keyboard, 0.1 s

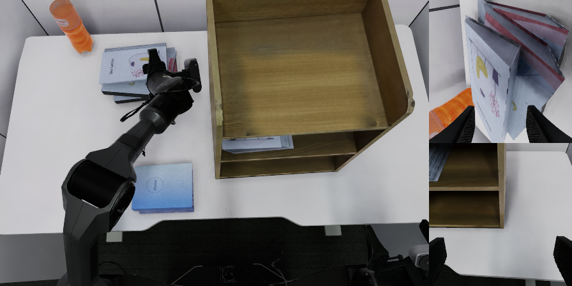R 329 698 66, -9 50 86, 100 2 10, 99. L -172 832 462, -37 72 58, 13 66 -74, 45. Camera 957, -2 95 32, 100 2 0

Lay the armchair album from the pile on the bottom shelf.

L> f1 w1
